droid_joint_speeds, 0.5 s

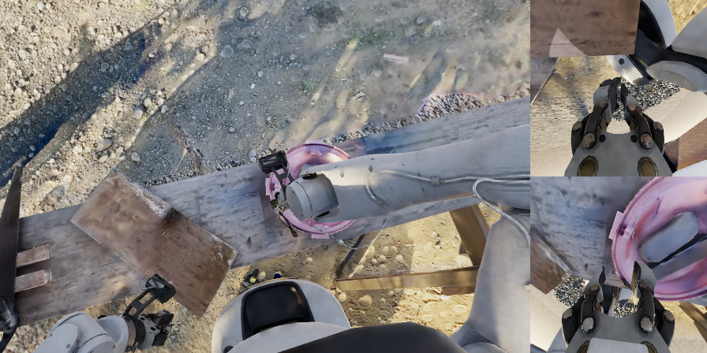R joints 28 -65 -48 -110 65 37 7, 381 -90 113, 23 17 -96, 18 -98 -13, 47. L joints 144 -16 -111 -134 19 -11 -61, 131 274 95, -14 -32 -94, -64 -69 33, 0. Camera 228 -2 904, 28 -7 -96, -24 -97 0

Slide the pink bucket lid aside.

[0.02, -0.02, -0.03, 0.00, 0.02, -0.02, -0.01, 0.62, -0.05, 0.13, 0.12, 0.01, -0.02, 0.06, 0.06, 1.00]
